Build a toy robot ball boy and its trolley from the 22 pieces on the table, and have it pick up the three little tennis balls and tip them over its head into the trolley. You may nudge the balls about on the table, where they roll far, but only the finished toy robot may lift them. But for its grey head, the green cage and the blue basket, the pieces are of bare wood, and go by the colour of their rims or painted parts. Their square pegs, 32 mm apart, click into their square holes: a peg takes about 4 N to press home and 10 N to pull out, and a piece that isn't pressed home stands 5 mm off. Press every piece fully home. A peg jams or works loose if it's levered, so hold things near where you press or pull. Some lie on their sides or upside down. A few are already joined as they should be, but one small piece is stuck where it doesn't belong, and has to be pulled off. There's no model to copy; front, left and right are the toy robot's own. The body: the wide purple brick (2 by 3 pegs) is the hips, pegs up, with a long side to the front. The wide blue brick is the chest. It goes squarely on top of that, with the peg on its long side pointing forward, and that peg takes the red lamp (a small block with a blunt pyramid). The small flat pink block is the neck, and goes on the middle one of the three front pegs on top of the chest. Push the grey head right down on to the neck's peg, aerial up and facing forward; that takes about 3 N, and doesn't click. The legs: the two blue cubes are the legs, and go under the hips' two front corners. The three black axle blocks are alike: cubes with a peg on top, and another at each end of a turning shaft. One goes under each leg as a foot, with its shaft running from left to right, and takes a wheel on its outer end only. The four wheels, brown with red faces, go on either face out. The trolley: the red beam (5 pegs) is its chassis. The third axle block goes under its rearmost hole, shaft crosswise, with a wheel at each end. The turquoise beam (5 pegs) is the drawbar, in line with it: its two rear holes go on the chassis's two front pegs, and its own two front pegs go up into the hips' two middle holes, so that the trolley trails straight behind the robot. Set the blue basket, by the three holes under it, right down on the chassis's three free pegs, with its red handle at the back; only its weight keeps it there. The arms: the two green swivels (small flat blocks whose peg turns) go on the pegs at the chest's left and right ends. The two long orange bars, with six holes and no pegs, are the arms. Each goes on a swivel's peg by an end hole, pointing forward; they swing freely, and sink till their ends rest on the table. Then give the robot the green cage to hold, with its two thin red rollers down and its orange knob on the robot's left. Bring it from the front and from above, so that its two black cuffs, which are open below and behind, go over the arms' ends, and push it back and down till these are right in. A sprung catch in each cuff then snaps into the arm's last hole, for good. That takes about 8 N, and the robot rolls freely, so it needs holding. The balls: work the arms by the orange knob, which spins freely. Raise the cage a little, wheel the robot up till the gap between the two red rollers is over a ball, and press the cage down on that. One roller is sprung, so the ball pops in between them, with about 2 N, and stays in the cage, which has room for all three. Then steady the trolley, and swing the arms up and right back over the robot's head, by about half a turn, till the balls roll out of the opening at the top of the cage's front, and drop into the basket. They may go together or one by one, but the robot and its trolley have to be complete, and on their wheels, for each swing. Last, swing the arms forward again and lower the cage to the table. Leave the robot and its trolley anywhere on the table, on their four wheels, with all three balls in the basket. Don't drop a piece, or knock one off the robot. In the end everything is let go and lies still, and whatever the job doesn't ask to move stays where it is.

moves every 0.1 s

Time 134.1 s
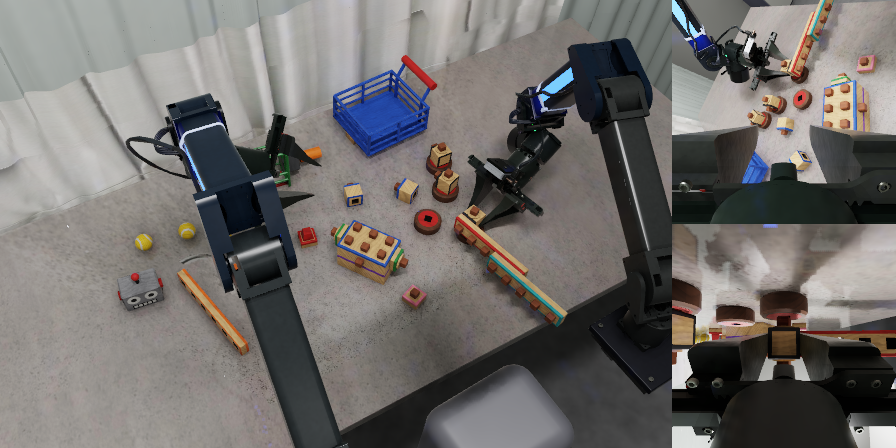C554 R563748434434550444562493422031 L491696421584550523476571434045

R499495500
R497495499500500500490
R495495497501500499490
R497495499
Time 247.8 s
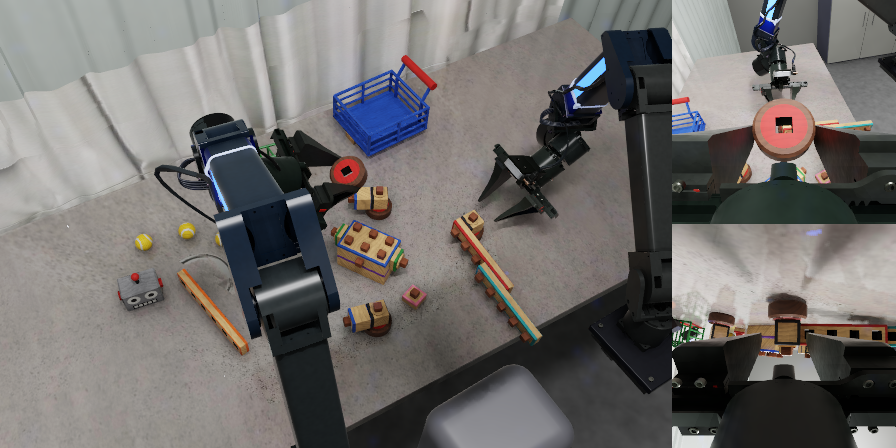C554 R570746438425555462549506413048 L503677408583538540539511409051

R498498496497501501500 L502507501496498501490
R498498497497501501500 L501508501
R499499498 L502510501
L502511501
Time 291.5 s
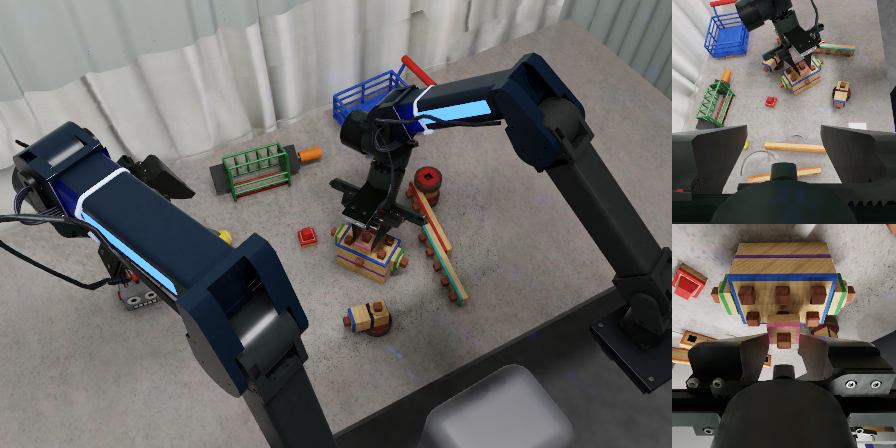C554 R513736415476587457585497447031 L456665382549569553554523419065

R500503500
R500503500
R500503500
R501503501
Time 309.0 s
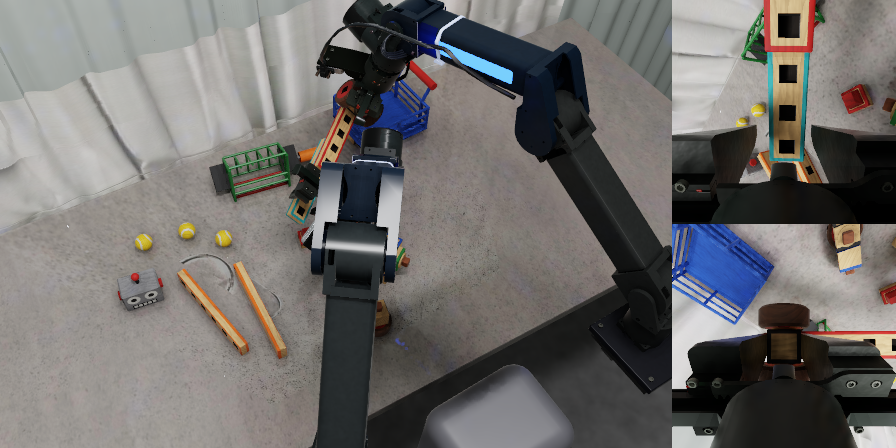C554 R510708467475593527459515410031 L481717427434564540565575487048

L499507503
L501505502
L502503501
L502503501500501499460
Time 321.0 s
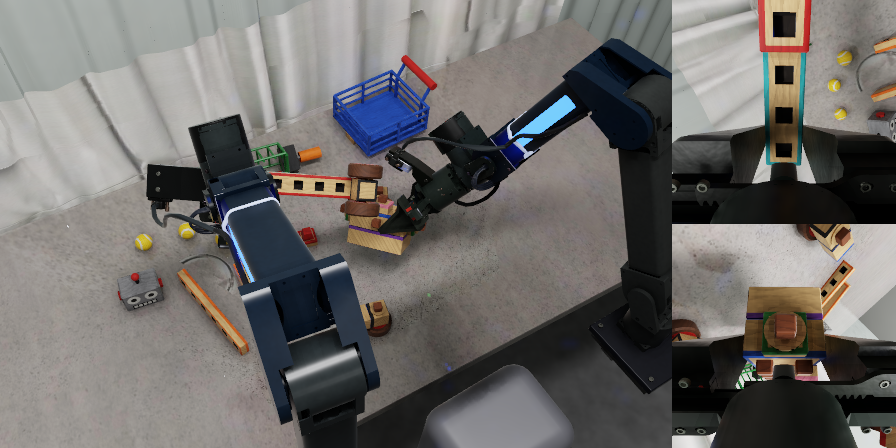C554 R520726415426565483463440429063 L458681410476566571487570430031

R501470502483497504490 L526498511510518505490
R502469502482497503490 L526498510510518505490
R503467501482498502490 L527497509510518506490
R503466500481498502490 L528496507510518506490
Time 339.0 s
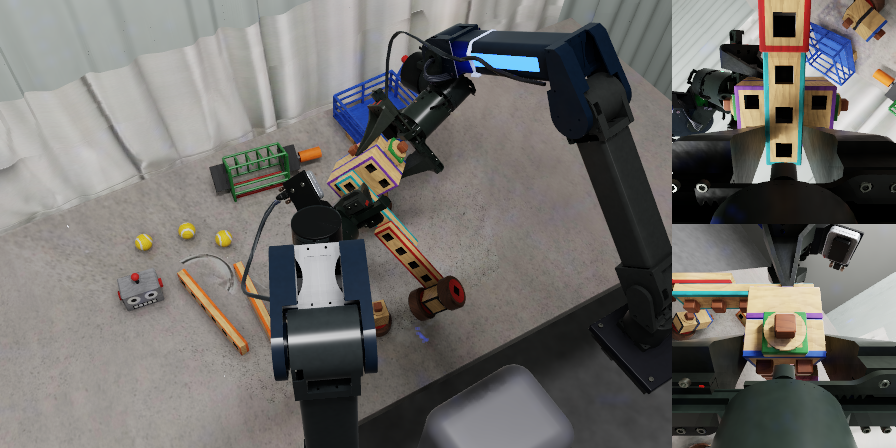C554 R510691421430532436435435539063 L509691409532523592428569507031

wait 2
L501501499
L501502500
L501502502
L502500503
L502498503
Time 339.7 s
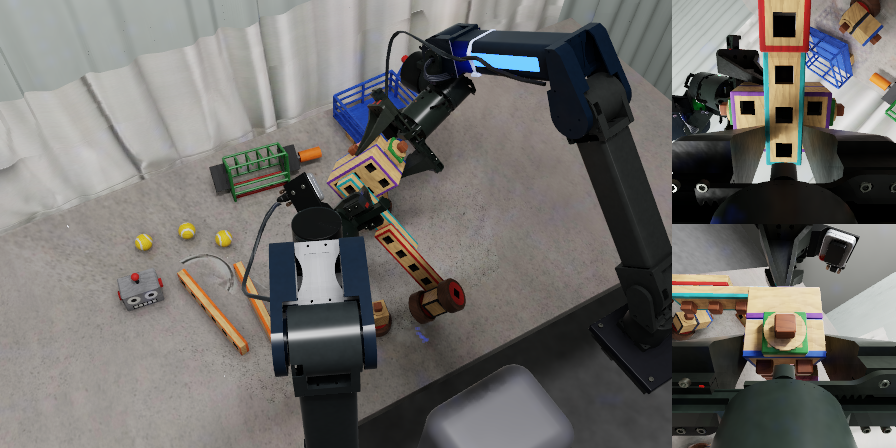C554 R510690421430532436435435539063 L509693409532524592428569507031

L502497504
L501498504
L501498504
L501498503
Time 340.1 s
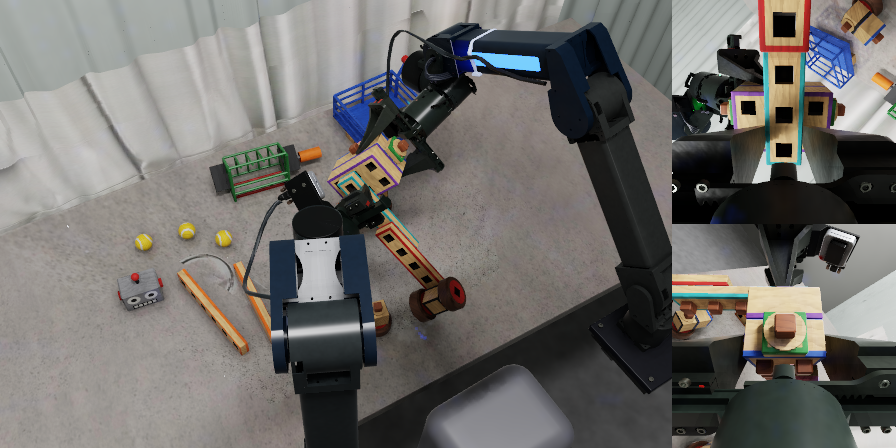C554 R511690421430532437435435539063 L509693409532523592428569507031

L501498502
L500498502
L500498502
L500498502
L500498501
L500498501
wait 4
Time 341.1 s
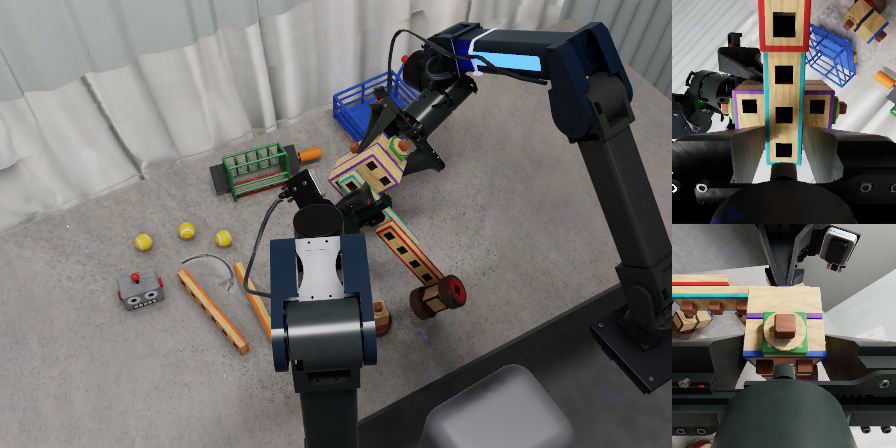C554 R511690421430532437435435539063 L509692410532523592428569508031

hold
hold
hold
L501502500
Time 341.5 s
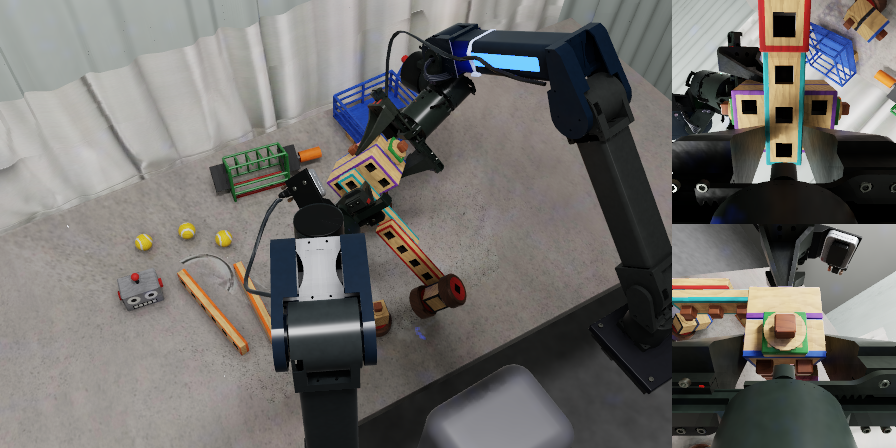C554 R510690420430532436435435539063 L509692410532523592428569508031

L501503501
R500501500500499500490 L501503502500501499490
R499500499 L501502503501502499490
R499498496497500501490 L501502503499502500490
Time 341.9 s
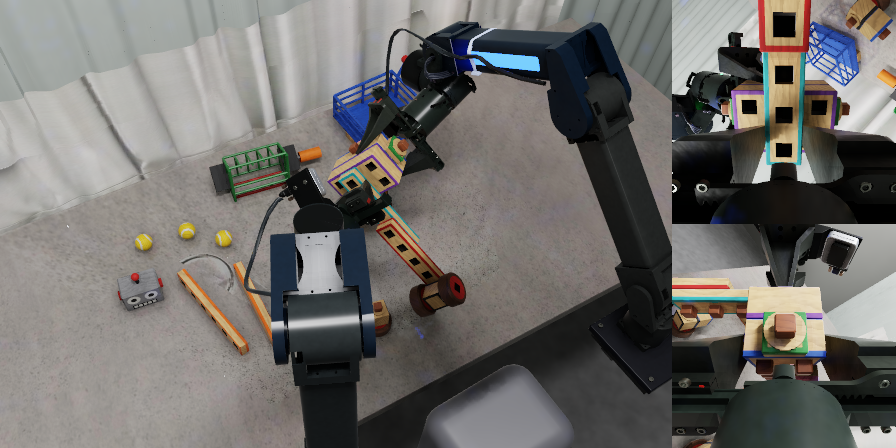C554 R511690421430533437435435538063 L510692411533521592429569509031

R499498495497500501490 L501502502496501501490
R498497495497499501490 L500502503496498501490
R496495494497499501490 L501500503499496501490
R497495493497499501490 L502501502502497500490
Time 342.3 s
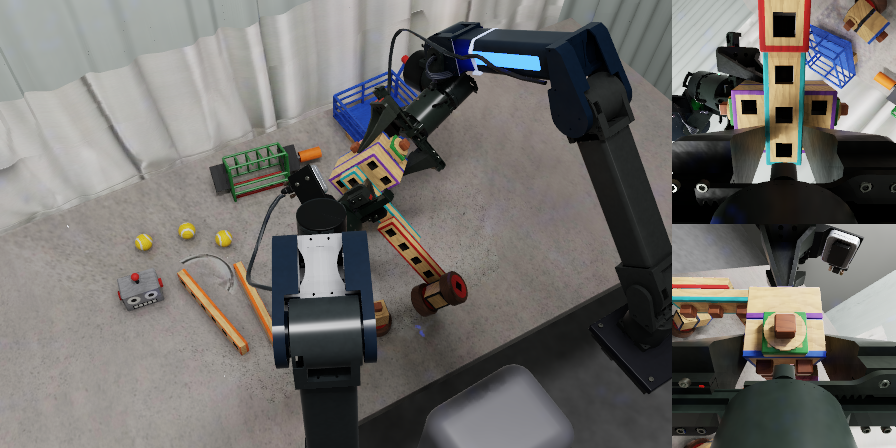C554 R511691422429532437435435539063 L510692412531524592428569507031

R497496492496499500490 L501502501503499499490
R496496492496499500490 L501501501501501499490
R496495492496499501490 L501500501499502500490
R496495492496499501490
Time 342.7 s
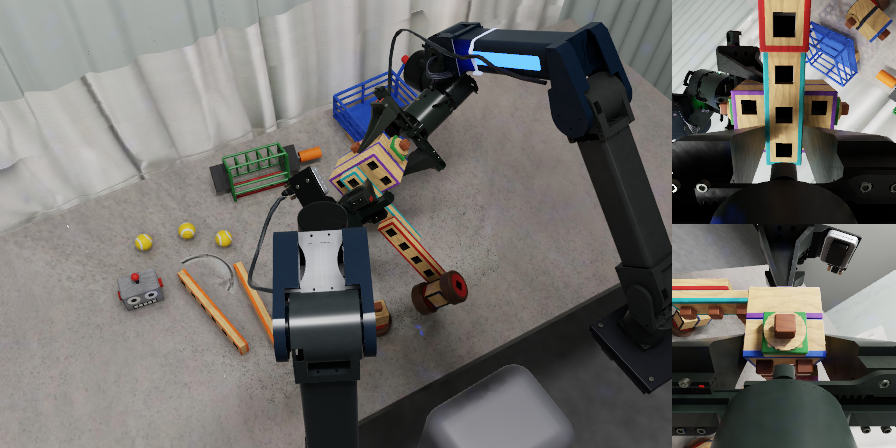C554 R511691422429533437435435539063 L510692412532522592428569508031

R496495492496499501490
R496495492496499501490
R496495492496499501490
R496495492496499501490
R496495492496499501490
R496495491496499501490
R496495492496499501490
R496495492496499501490
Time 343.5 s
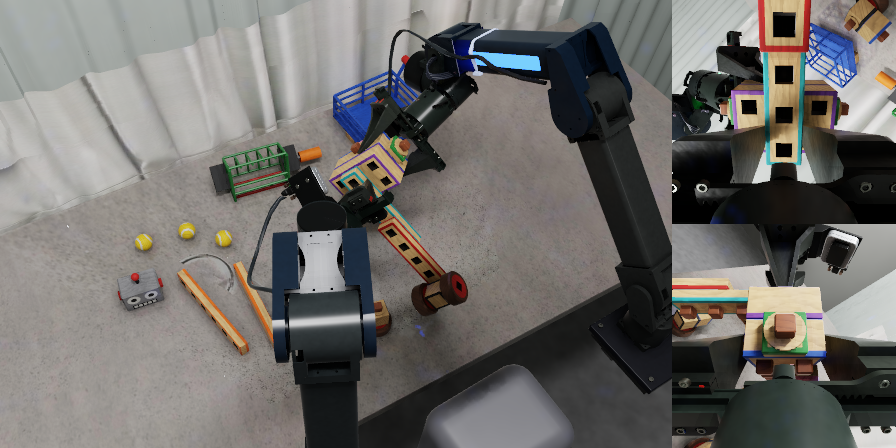C554 R511691422429533437435435539063 L510693412532523592428569508031

R496494492496499501490
R496495492496499501490
R494492487494498501490 L500500501501501500490
R493489482492498501490 L500499501502502499490
R492487479491497501490 L501499502500501500490
R491486477490497501490 L501498503
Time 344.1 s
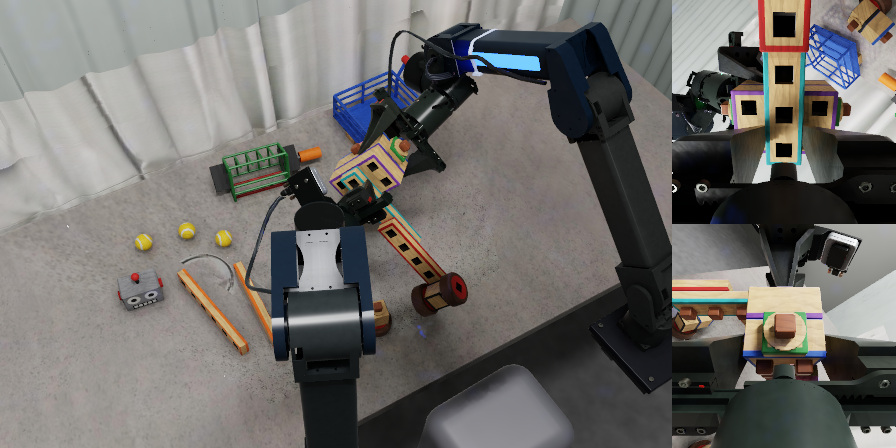C554 R511691421430532436435435539063 L510692412534522592429570509031

R490484475489497501490 L503498504498501501490
R491485477489497501490 L503499504
R490484476488497502490 L504498505500500501490
R490483473487497502490 L504498506501499501490
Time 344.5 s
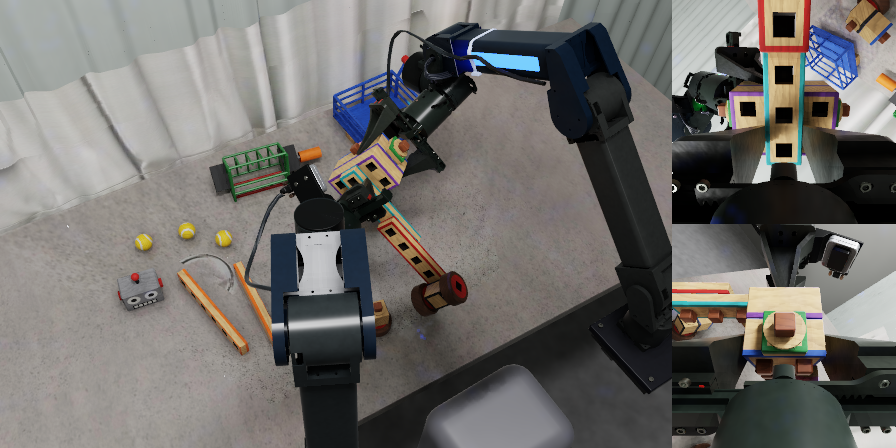C554 R511690421430532436434436540063 L510692412533523591429570508031

R489482470486497501490 L506498506501498501490
R488481471486497502490 L505497506
R487480470486496502490 L503496506503499500490
R487479469486496502490 L504497505505500500490
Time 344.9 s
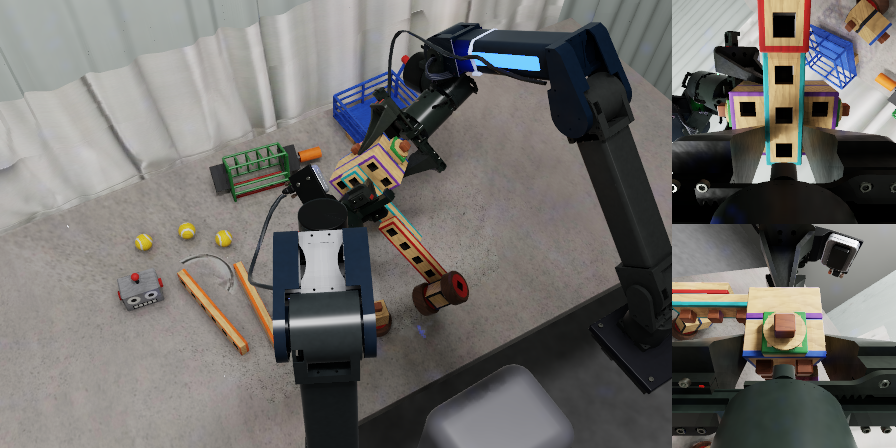C554 R511691421430533436434436539063 L510693412532523592429570508031

R488479468485496502490 L504497505503501500490
R487479468484497502490 L503496504501502501490
R487479468484497502490 L503496504
R487479468484497502490 L503496505
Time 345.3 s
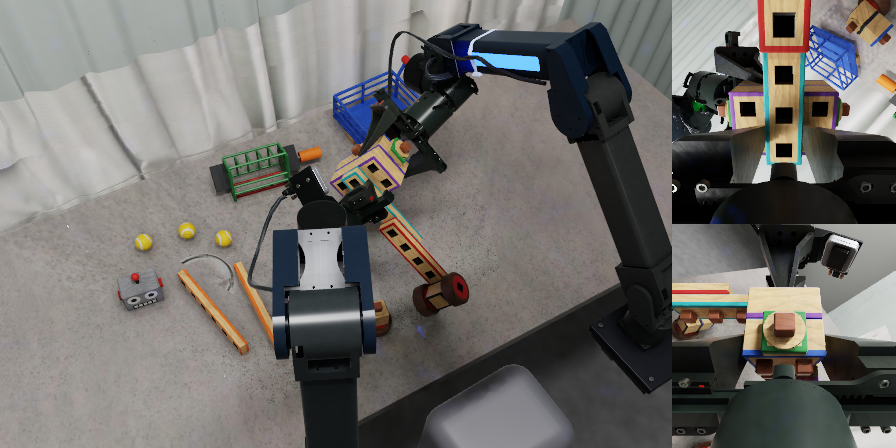C554 R511691421430533436434436540063 L511693412533523592429570508031

R487478469485497502490 L503496505
R487478469485496503490 L503495505
R486478469485496503490 L503495505
R487479469485497502490 L503496505
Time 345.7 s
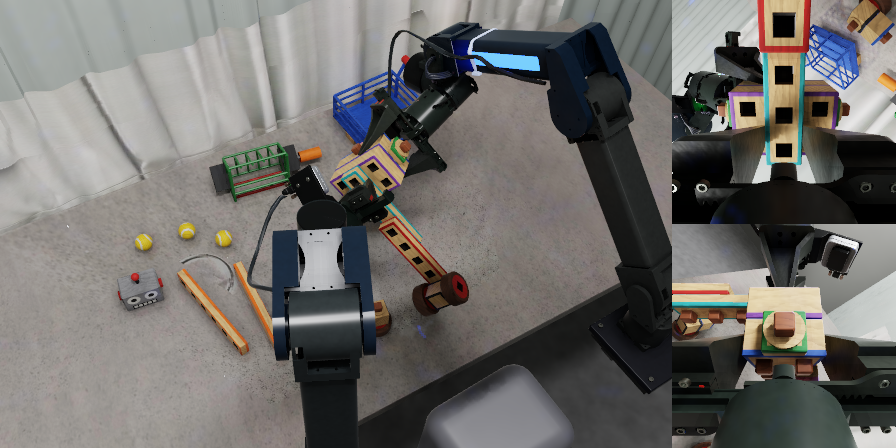C554 R511691421430532436434436540063 L511693412533522592429570508031

R487480469485497502490 L503497505
R486479469485497502490 L503497505
R486479470486496502490 L503496505
R487479470486497502490 L503496506
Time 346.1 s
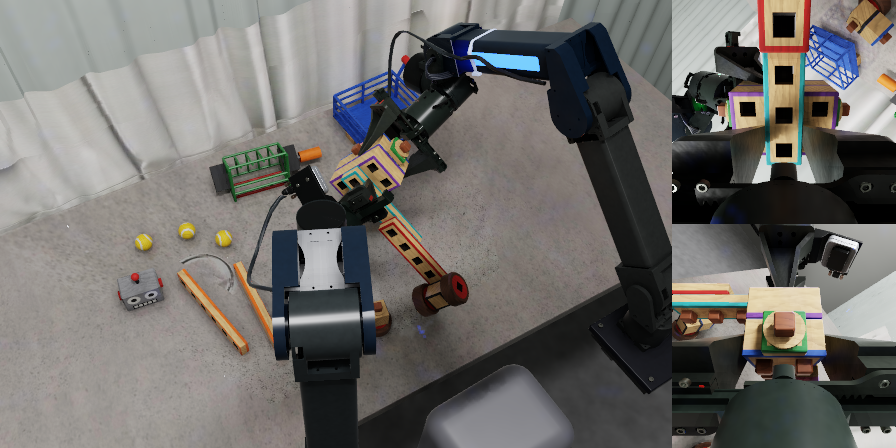C554 R511691421430532436434436540063 L510693412533522592429570508031

R487479469485497502490 L503497505
R487480469485497502490 L503497505
R487479469485496502490 L503496505
R487479469486496502490 L503496505
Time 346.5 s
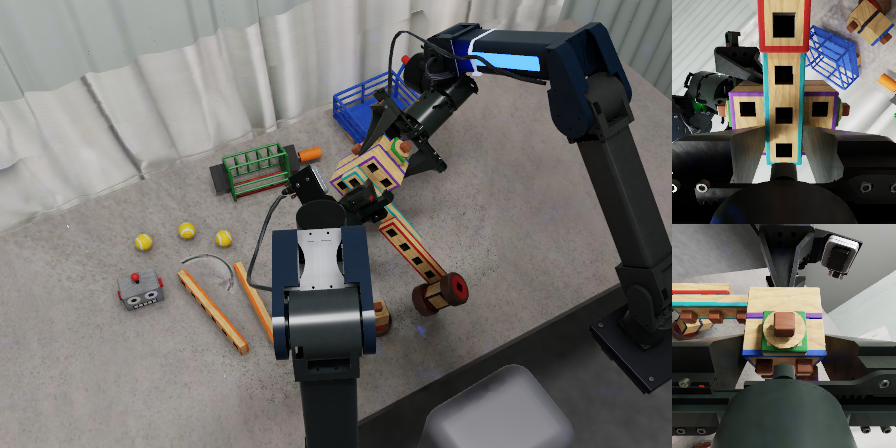C554 R511691421430532436434436540063 L510693412533522592429570509031

R487479469485497502490 L503497505
R487480469485497502490 L503497505
R487480469486496502490 L503496505
R486479469486496502490 L503496505
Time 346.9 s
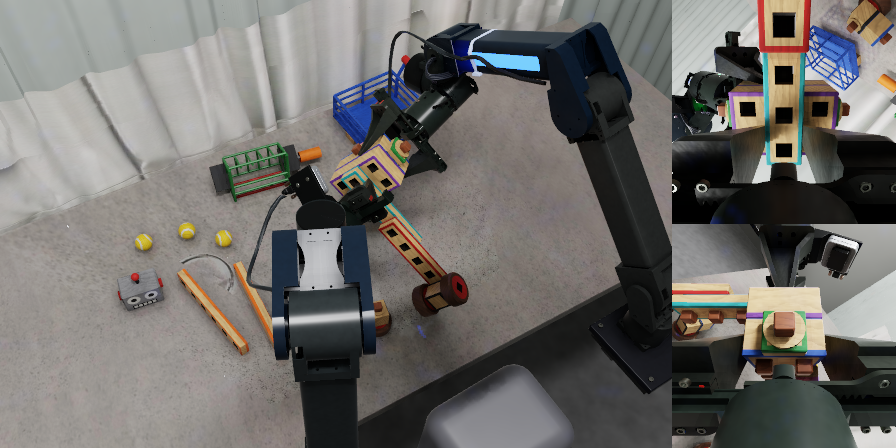C554 R511691421430532436434436540063 L510693412533522592429570509031

R487479469486496502490 L503496505
R487480469485497502490 L503497505
R487480469485497502490 L503498505
R487480469486497502490 L503497505
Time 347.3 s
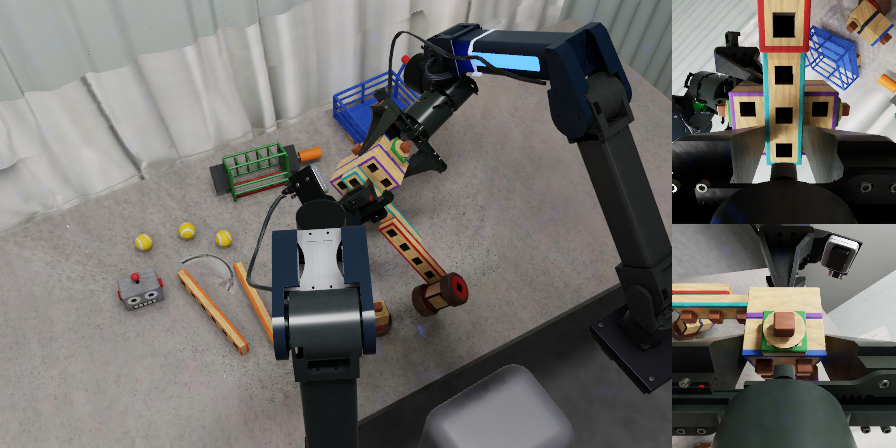C554 R511691421430532436434436540063 L511693412533523591429570509031

R487479469486496502490 L503496505
R486479469486496502490 L503496505
R487479469486496502490 L503497505
R487481469485496502490 L503498505
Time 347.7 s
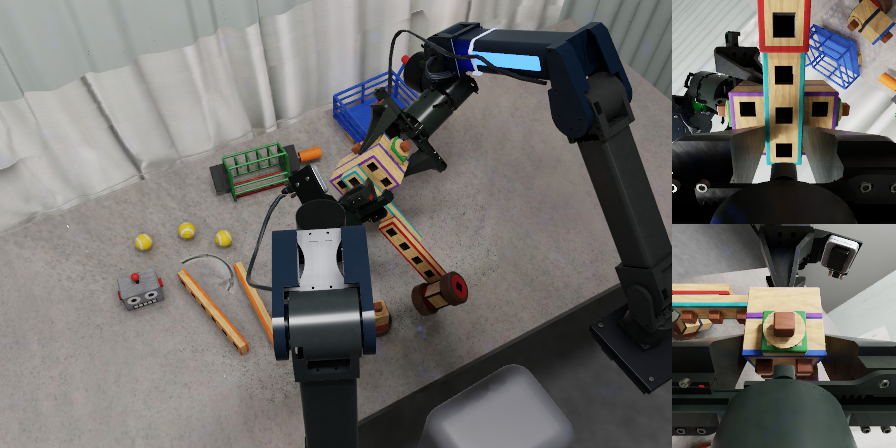C554 R511690421430532436434436540063 L510692412533522592429570509031

R487481469485496502490 L503497505
R487481469485497502490 L504498504
R487481469485497502490 L504498504
R487480469486497502490 L503497505
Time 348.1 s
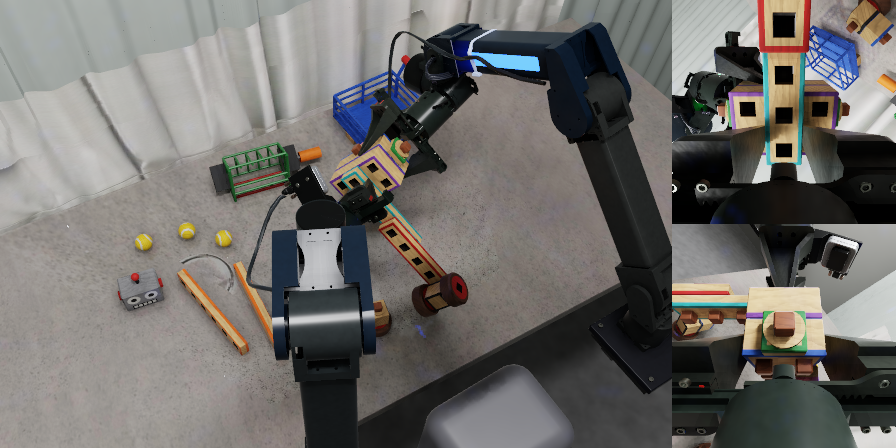C554 R511691421430532436434437540063 L510693412533523591429570509031

R487479469486496502490 L503496505
R487479469486496502490 L503496505
R487479469486496502490 L503497505
R487481469485497502490 L503498505
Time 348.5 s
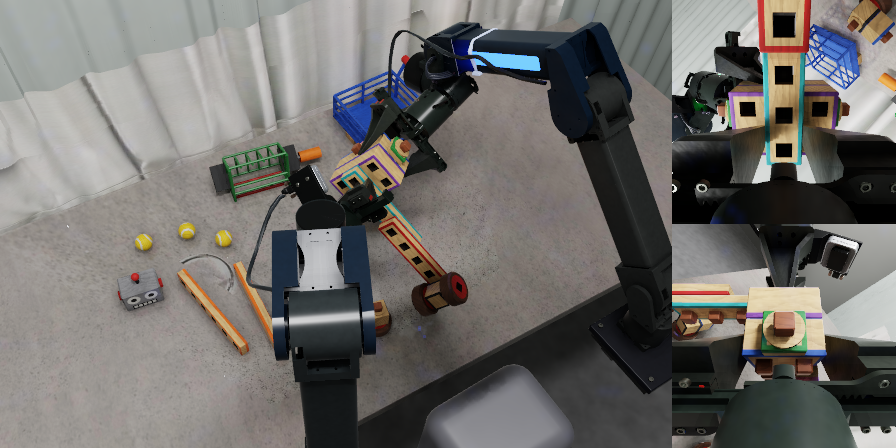C554 R511690421430532436434436540063 L510693412533522592429570509031

R487481469485497502490 L504497505
R487480469486496502490 L503497505
R486479470486496502490 L503496505
R487479469486496502490 L503497505
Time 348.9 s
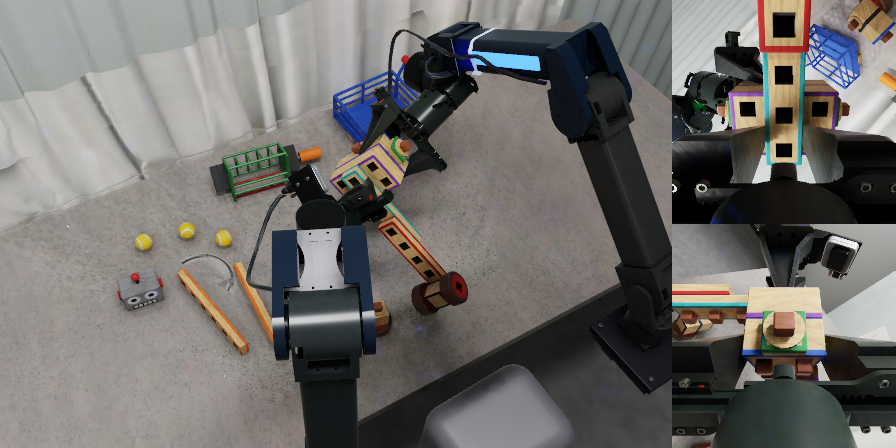C554 R511690421430532436434436540063 L510692412533522592429570509031

R487481469485497502490 L503498505
R487481469485497502490 L504498505
R487480469486496502490 L503497505
R487479469486496502490 L503496505
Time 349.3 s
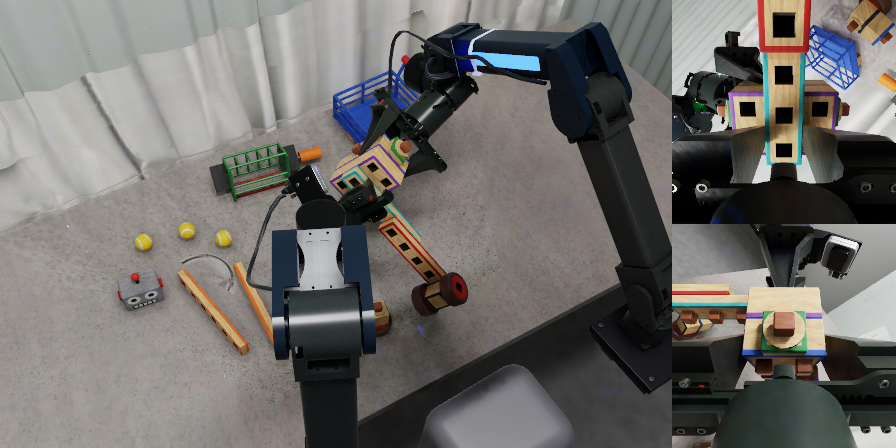C554 R511690421430532436434436540063 L510693412533522592429570509031

R487480469486496502490 L503497505
R487481469485497502490 L503498504
R487481469485497502490 L503498504
R487480469486496502490 L503497505
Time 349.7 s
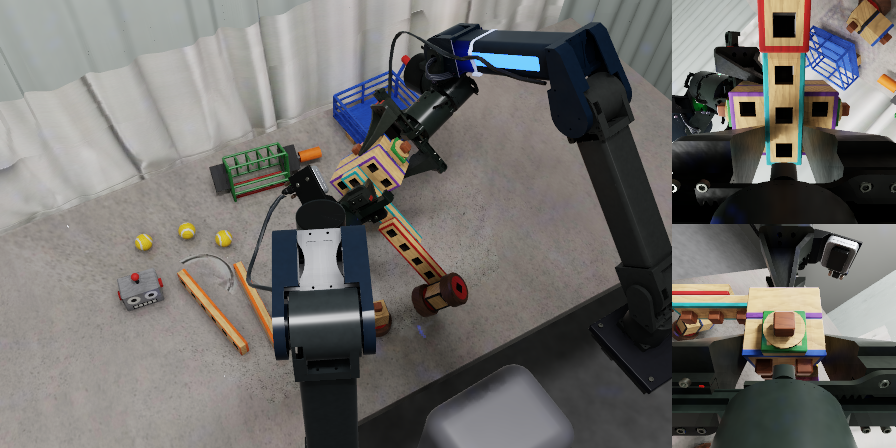C554 R511691421430532436434436540063 L510693412533523592429570509031

R486479469486496502490 L503496505
R487480469486496502490 L503497505
R487481469486497502490 L504498505
R487481469485497502490 L504498505
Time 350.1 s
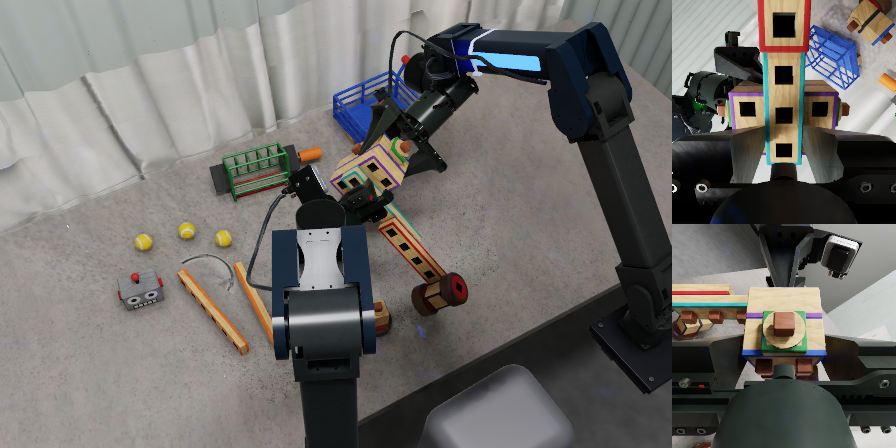C554 R511691421430532436434436540063 L510693412533522592429570509031

R486480469486496502490 L503497505
R488482473488497502490 L503497504
R491486478490497502490 L502498503
R492489482491498501490 L502499502500500500490
R494491485493498501490 L502499501
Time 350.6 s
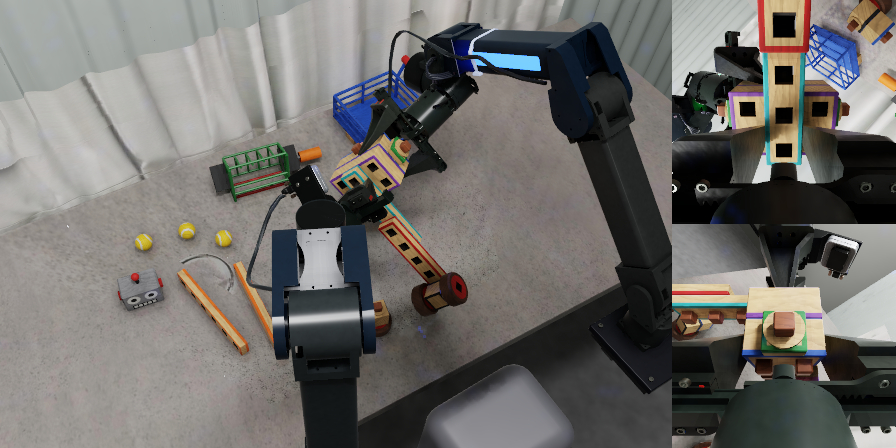C554 R511690421430532436434436540063 L510693412533522592429570509031

R496495489495498500490 L501500500
R498497493497499500490 L501501499
R500501497498499500490 L500502498
R501504501500500499490 L500502498
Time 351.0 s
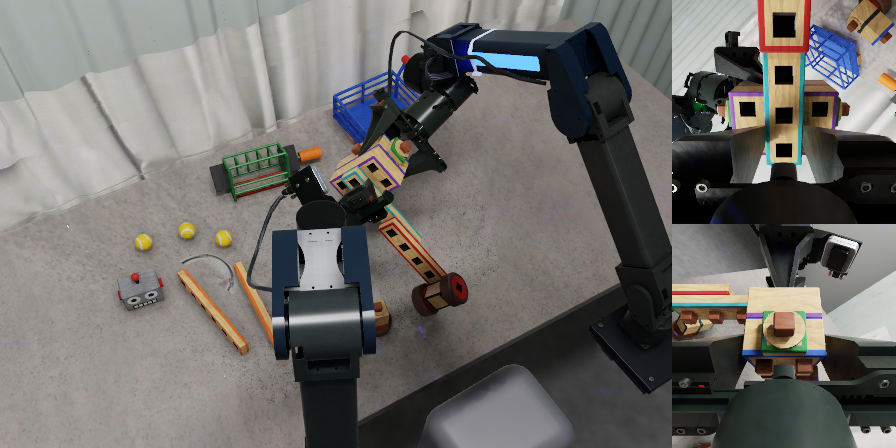C554 R511691421430532436434436540063 L510693412533522592429570509031

R501503501 L500502498499500500516
R501502501 L499501499499500500516
L499501499499500500513
L499504499
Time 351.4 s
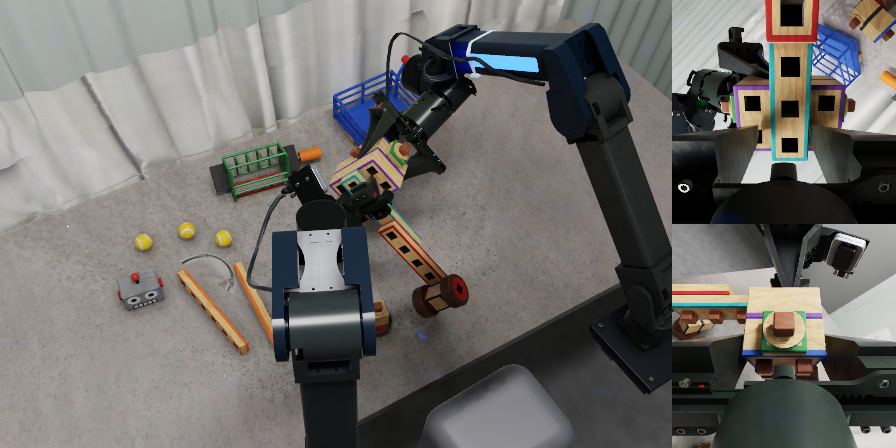C554 R511691420431533435433436538063 L510692412533521592429570509045

L499505498
L499505498
L500504499
L497501490498500502500
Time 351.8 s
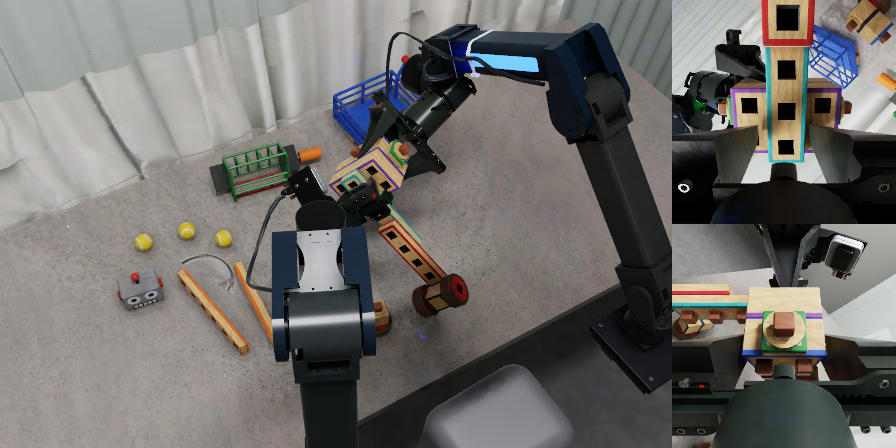C554 R511691420431533435433436538063 L510693411533523592429570508045

L494498481498500503500
L494499484497501507500
L497503491496503510500
R503500502501501500490 L501507499493505514500
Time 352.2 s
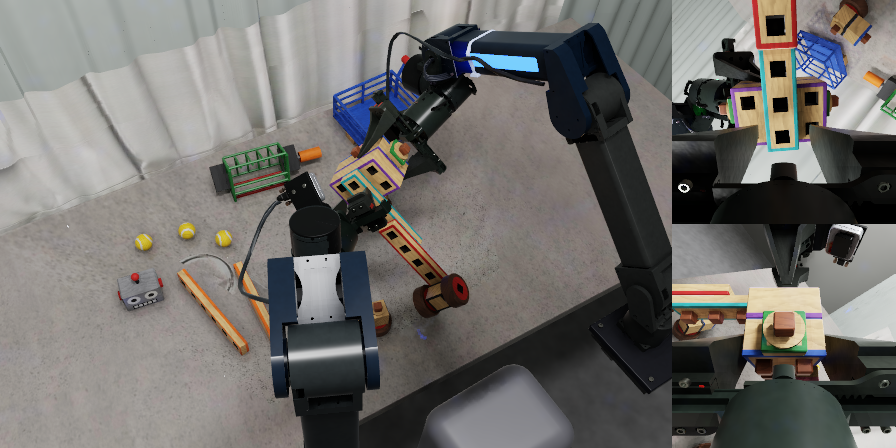C554 R511691420431533435433437539063 L508693407532530590423564506045

R506500503503501499490 L504507504492506517500
R519499509510502496490 L506507504492507518500
R530498514516503494490 L506508502491507518500
R525499513514503495490 L503506500494504513500
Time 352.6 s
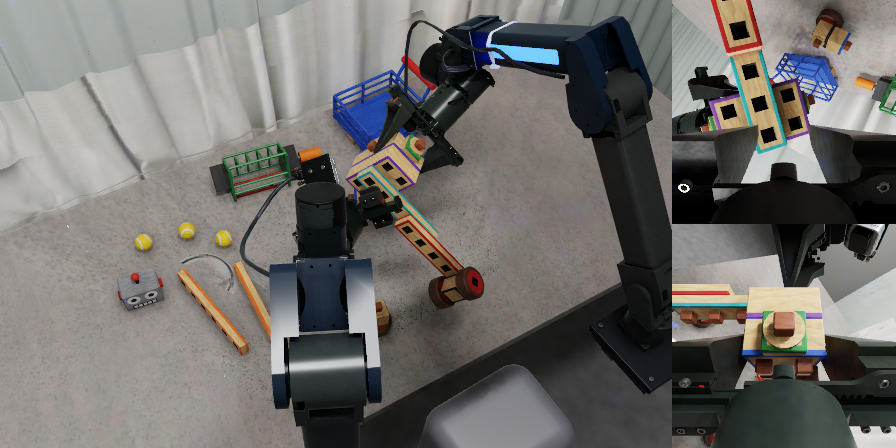C554 R519691423431543442431436535063 L510695408532545584413548508045

R525502513514503495490 L503507499494505513500
R529504513515504493490 L504508499493507514500
R524502510513503494490 L504505500495506512500
R527502513515504493490 L504510498494507512500
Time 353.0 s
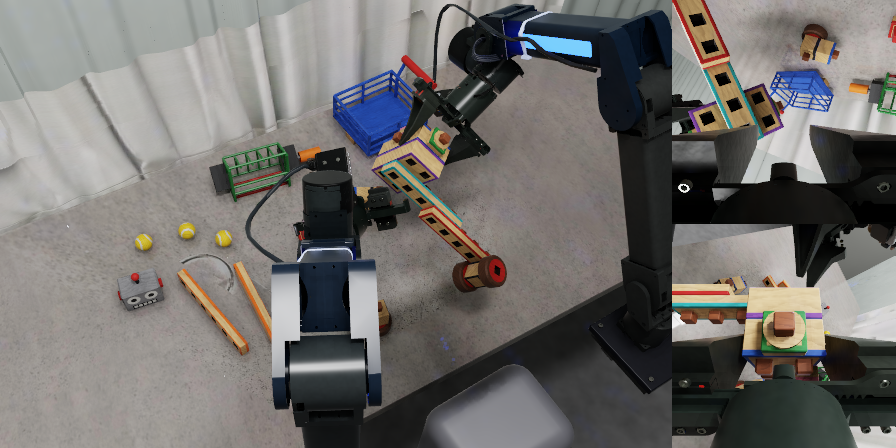C554 R528691427432555453428437529063 L511697407531555577407535511045

R531503512516504492490 L504513498493508514500
R526503512513504493490 L503511499495506511500
R527504514514504492490 L503512498495507511500
R531505513515505491490 L504513498494509513500
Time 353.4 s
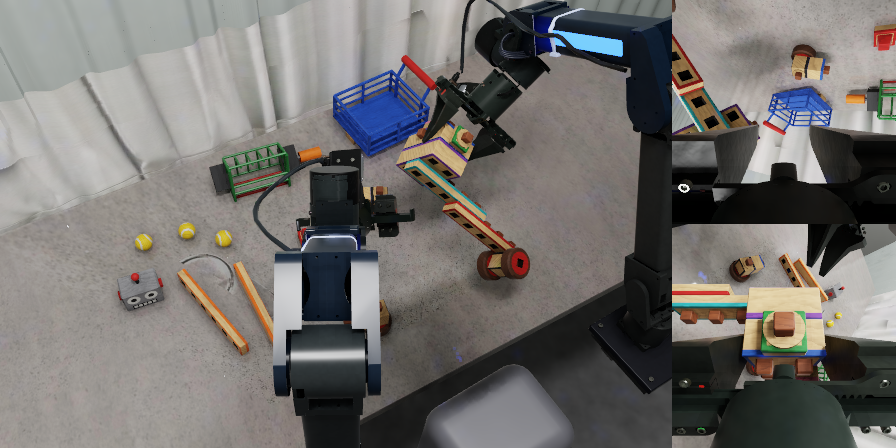C554 R538692429435567465425439525063 L512702407528565570404523517045

R527503512514504492490 L504510498495508511500
R529503513514505491490 L503511496495509511500
R533504512515506490490 L503512495494510512500
R529503512514505491490 L504510496495508510500
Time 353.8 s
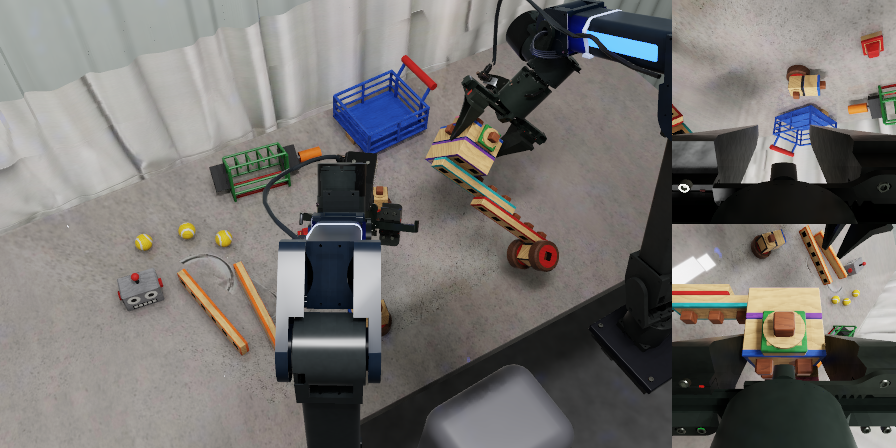C554 R549693431440577479421444524063 L513707405526574562404511526045

R530504513514505490490 L504510495494509510500
R534504513516506489490 L504511495494511511500
R531503513514506489490 L503509495495509509500
R532503514514506489490 L503509494494510509500
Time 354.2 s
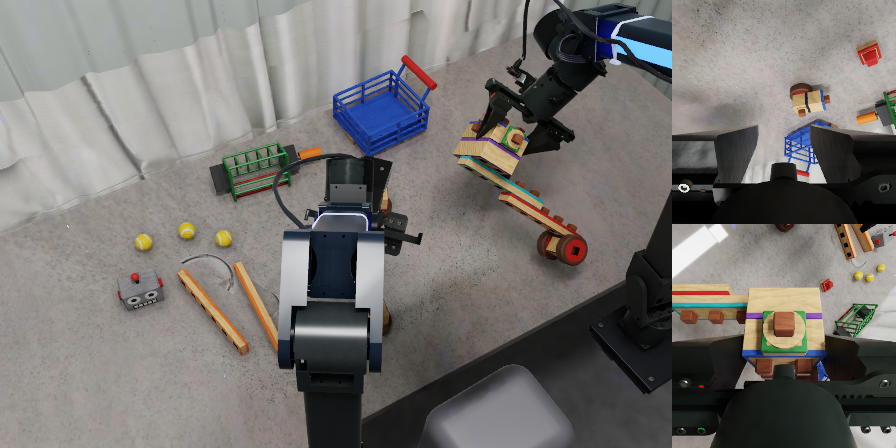C554 R559694433446584493417449524063 L514711403523581553407502537045

R535503513515507488490 L503510494493512511500
R532502512514506489490 L503508494495510509500
R533501513514507488490 L503509492494510509500
R537501512515508487490 L503509492493512510500
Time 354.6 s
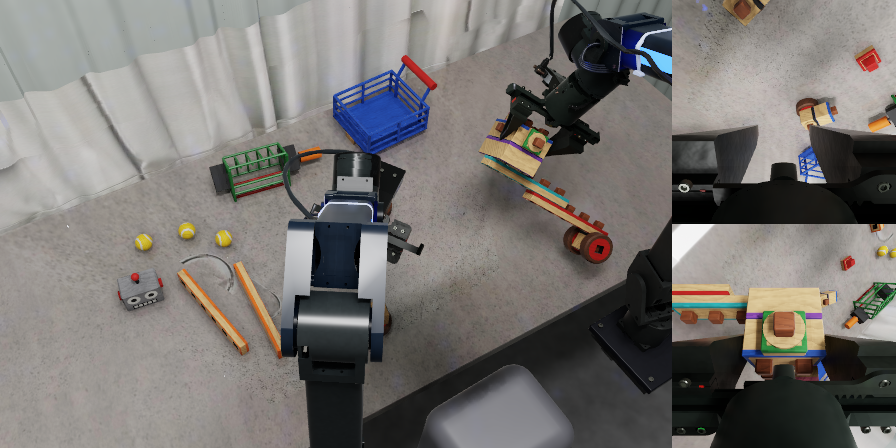C554 R570696434455589506415455526063 L514714401520588544413495549045

R532501512513507488490 L503507493494510508500
R525500512511505489490 L503507491494511508500
R521499512511504491490 L503508490493514509500
R518499512510503492490 L504511487491517510500
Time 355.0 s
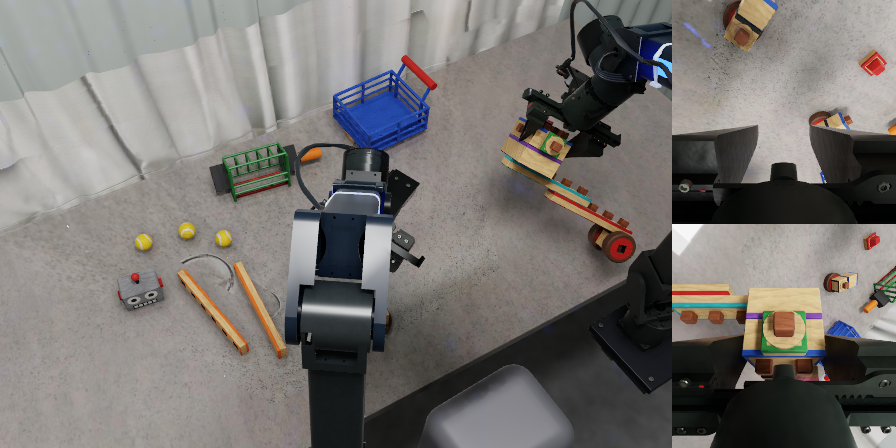C554 R577696434462591515413460528063 L514716397516593534422491562045

R512499512508502493490 L503513486490517511500
R508498511507501495490 L502515485490518511500
R507498511506501495490 L502516485490518510500
R507498511506501495490 L502517485490518509500
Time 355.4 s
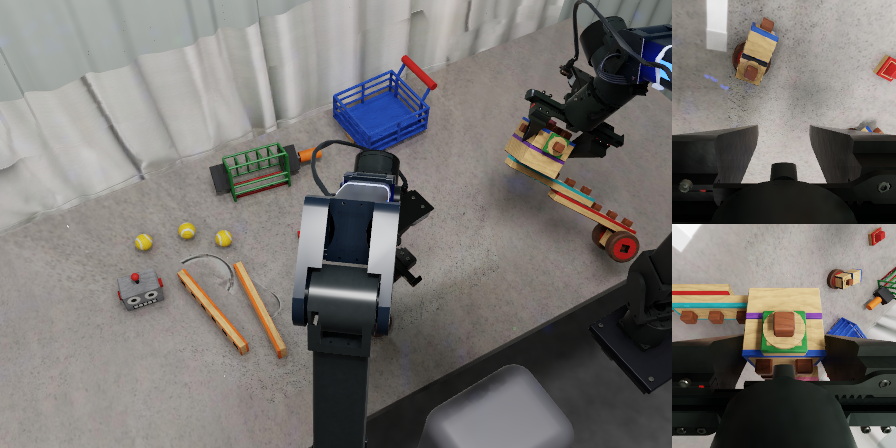C554 R578697434464592517413460528063 L514722392509598519439490579045

R507498511506501495490 L502517485490518508500
R505498509505500496490 L501517485490519508500
R503498506503500498490 L501516484490519508500
R501499503 L501516485490517506500
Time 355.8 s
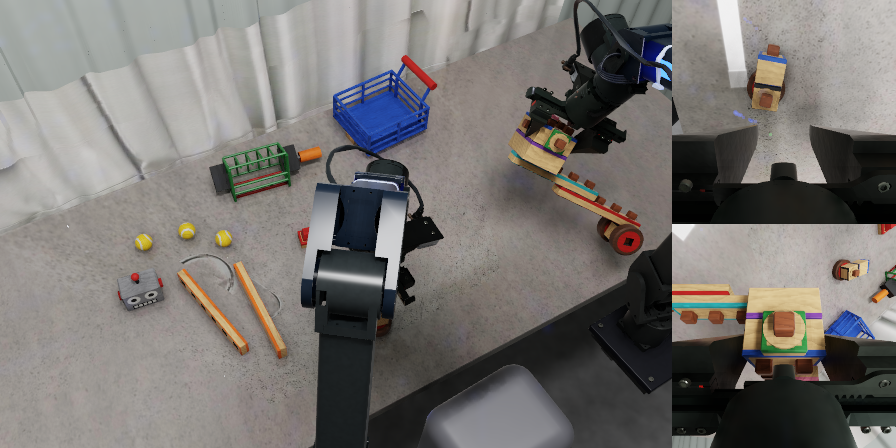C554 R579697436467592521412462528063 L514728388502600506459496591045

R501499502 L501515487491515505500
L501511490493511504500
L501509493496507502500
L501508495497504501500
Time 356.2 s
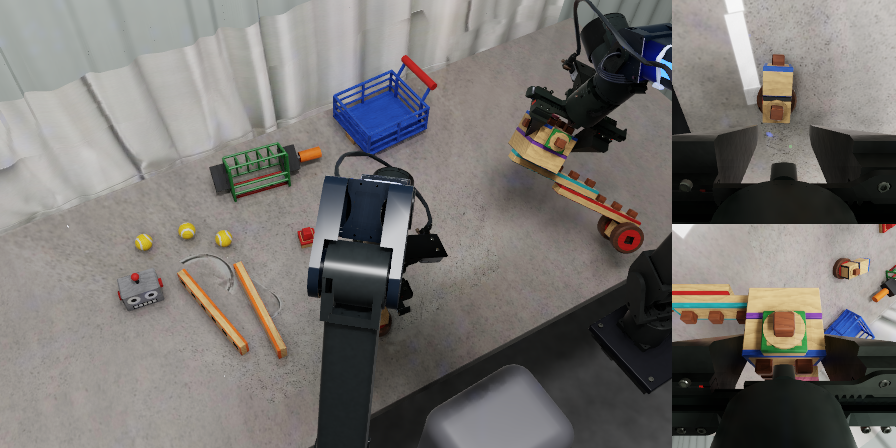C554 R579696437467592521412462527063 L513732385499600500470500595045

L501509495497503501500
L501509495497503501500
L502509496498503500500
L501509496498503500500
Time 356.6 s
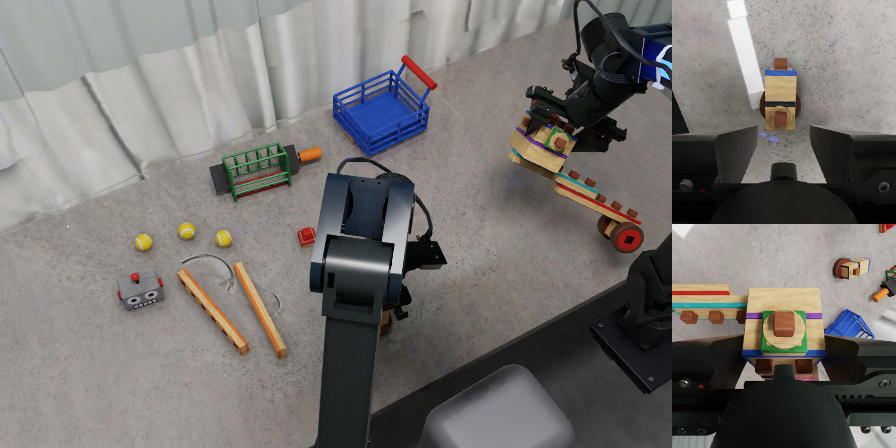C554 R579696437467592521411462527063 L513735385498600498473501596045

L501507496
L501504496
L501502497
L501501497
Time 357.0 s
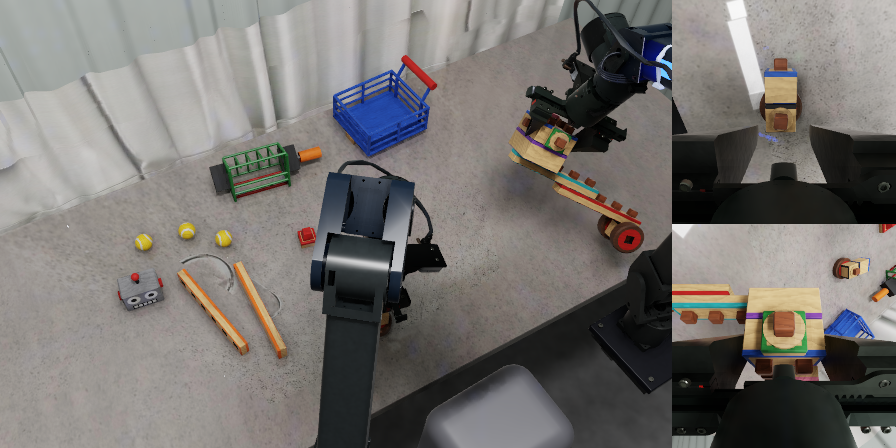C554 R579696437467592521411462527063 L513736385498600498474502597045

L501501497
L501501497
L502501498
L502500499
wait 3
